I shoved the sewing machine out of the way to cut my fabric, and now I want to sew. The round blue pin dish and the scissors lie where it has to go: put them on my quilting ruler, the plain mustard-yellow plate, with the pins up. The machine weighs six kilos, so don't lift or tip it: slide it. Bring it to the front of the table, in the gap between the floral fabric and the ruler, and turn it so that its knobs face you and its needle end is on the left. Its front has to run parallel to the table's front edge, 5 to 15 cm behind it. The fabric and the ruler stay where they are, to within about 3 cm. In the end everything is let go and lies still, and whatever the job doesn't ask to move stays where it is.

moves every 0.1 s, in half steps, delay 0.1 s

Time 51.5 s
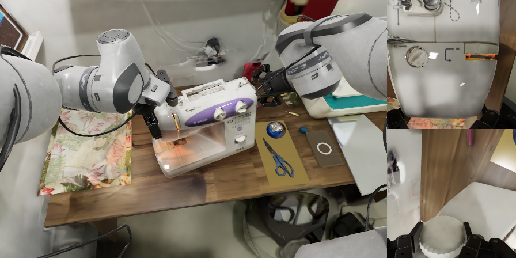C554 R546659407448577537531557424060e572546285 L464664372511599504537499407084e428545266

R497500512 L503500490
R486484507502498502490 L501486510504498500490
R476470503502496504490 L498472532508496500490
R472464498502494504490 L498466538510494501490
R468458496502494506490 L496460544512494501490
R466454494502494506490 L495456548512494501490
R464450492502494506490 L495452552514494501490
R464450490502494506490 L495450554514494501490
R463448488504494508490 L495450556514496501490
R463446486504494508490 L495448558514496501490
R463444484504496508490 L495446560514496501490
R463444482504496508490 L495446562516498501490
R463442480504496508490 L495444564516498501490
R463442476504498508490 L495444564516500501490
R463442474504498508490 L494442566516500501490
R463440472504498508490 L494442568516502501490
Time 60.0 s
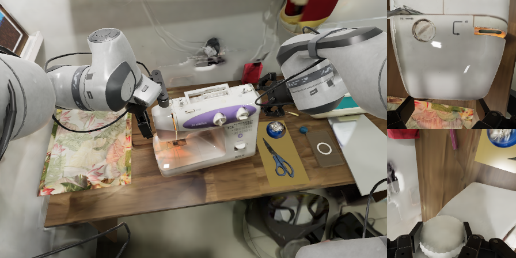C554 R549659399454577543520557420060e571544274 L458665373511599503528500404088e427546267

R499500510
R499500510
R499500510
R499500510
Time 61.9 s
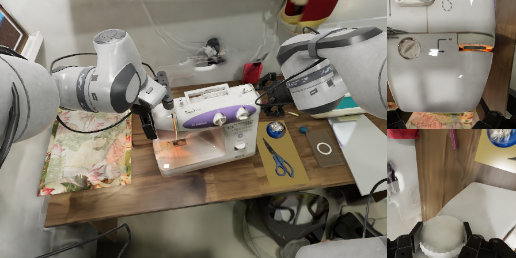C554 R549659399454577543520557420060e571544274 L462664373511599504525501403088e427546266

R499500510 L510502507
R499500510 L506504506
R499500510 L502506504
R499500510 L498506502
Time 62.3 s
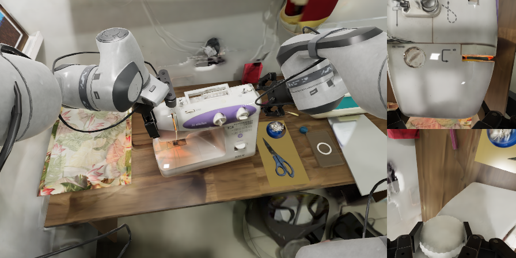C554 R549659399454577543520557420060e571544274 L464664373511599504527501404088e428546267

R499500510 L496504500
R499500510
R499500510
R499500510
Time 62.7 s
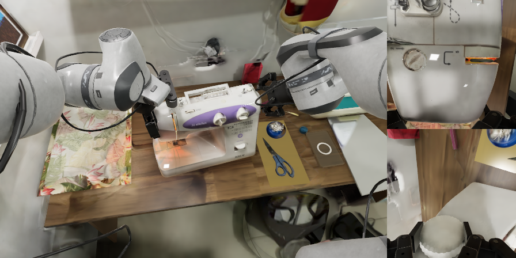C554 R549659399454577543520557420060e571544274 L464665374510599503527500404088e428546268

R499500510
R499500510
R499500510
R499500510
R499500510
R499500510
R499500510 L498498500500500500460
R499500510 L498498498500500500460
R499500510 L498498498500500500460
R499500510 L498498498500500500460
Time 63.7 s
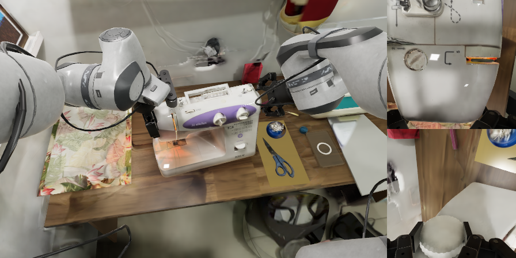C554 R549659399454577543520557420060e571544274 L464665374510599503527500404084e428546268

R499500510 L498498498500500500460
R499500510
R499500510
R499500510
R499500510
R490484501502500500490 L505482514504500500490
R480468491504498504490 L512466531508500498490
R477462489504498504490 L514460537510500497490
R473456487504496504490 L516454543512500497490
R471454484506496506490 L515452547512500497490
R469450482506496506490 L517448549512500497490
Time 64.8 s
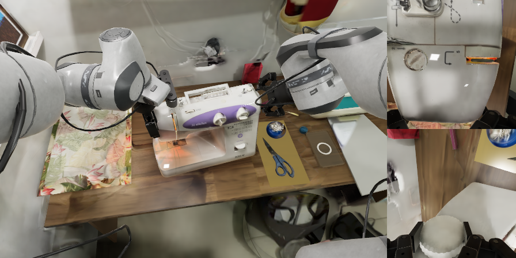C554 R549659399454577543520557420060e571544274 L464665374510599503527500404084e428546268

R469448480506496506490 L517446551514500497490
R467446478506498506490 L519444553514500497490
R467446478506498506490 L519442555514500497490
R465444476506498506490 L519442557514500497490
R465444474506498506490 L521440559514502495490
R465442472506500506490 L521440559514502495490
R466442468506500508490 L521438561516504495490
R466442466506500508490 L521438561516504495490
R466440464506502508490 L521438563516506495490
R466440460508504508490 L523438563516506495490
R466440458508504508490 L522436565516508495490
R466440454508506508490 L522436565516510495490
R467440452508506508490 L522436567516510495490
R467440448508508508490 L522436567516512495490
R467440448508508508490 L524436567516512495490
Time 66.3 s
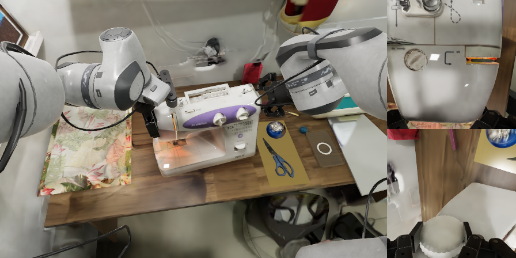C554 R549659398455577544520557420060e571543274 L464665374510599503526500403084e428546268

R467440446508508508490 L524436567516512495490
R465440446507508510490 L524436567516512495490
R465440444507506510490 L524436565516512495490
R465440444507506510490 L524436565516512495490
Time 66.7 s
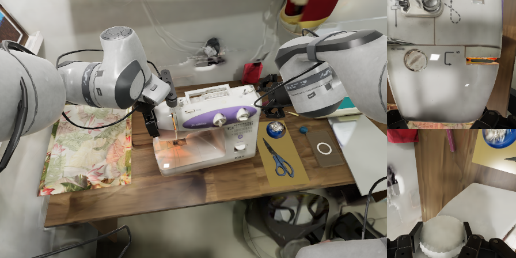C554 R550659397456578545518557420060e571543272 L464665375509600502524500403084e428546269

R463440444507506510490 L524436565516512493490
R463440444507506510490 L527436564516512493490
R463440444507506510490 L527436564516512493490
R461440446507506510490 L527436560516512493490
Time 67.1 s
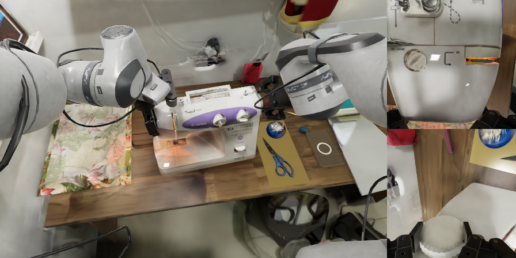C554 R551659395457577546515557419060e571543270 L464665376509600502520501402084e428547270

R459440446508506508490 L527438556514510493490
R459440446508504508490 L527438554514510493490
R457442446508504508490 L527438552514510493490
R457442446508504508490 L527438552514508493490
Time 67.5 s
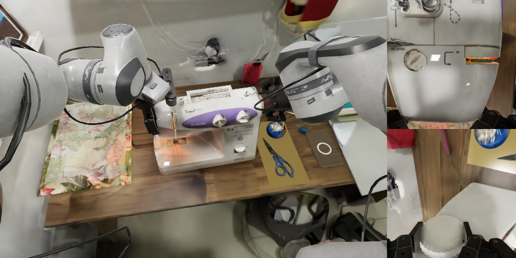C554 R551659394459578547513557419060e571543269 L464665377509600503518501402084e428547271

R457442446510504509490 L527438550514508493490
R465454452508504508490 L522450537510508495490
R472464456506504506490 L517462527508506494490
R478470461506504506490 L515470517506506496490
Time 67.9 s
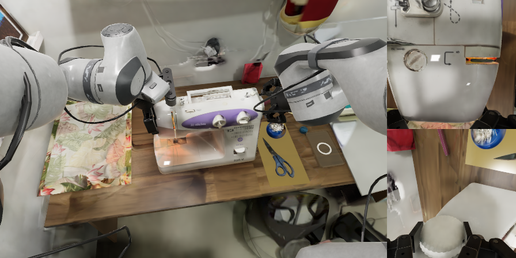C554 R552659393460578548512557418060e571543267 L464665377509600503516501401084e428547271

R478472463506504506490 L513470517506506496490
R482478463504504504490 L511476511504506496490
R486482465504504504490 L510482507502506496490
R490486465504504502490 L508486502502506498490
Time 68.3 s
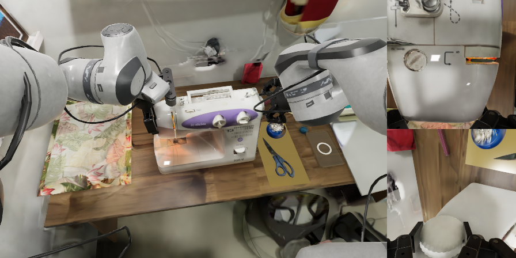C554 R552659393460578548512557419060e571543267 L464665377509600503516501401084e428547271

R494490468502506502490 L506490498502506498490
R496494468502506502490 L504494494500506498490
R500498470502506502490 L503498490500506498490
R502502470502506500490 L501502486498506500490
R502502470502506500490 L501502486498506500490
R502502470502506500490 L501502486498506500490
R502502470500506500490 L501502486498506500490
R502502470500506500490 L501502486498506500490
